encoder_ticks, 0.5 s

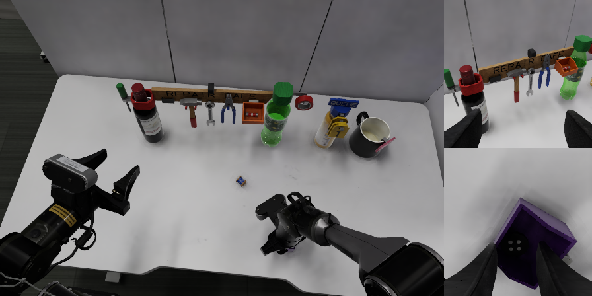R joints 40 105 -46 -3 39 2, 214 -137 33, -1 -1 -100, 62 -78 0, 30. L joints -23 38 -36 3 21 -3, 244 217 342, 88 -33 -34, -35 -94 0, 68. Camera -4 -7 938, 46 5 -89, 12 -99 0
2500,3247,1520,2020,2487,2069,30,1791,2475,1642,2079,2291,2018,68

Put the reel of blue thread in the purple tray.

2502,3191,1488,2023,2580,2071,29,1791,2475,1642,2079,2291,2018,68
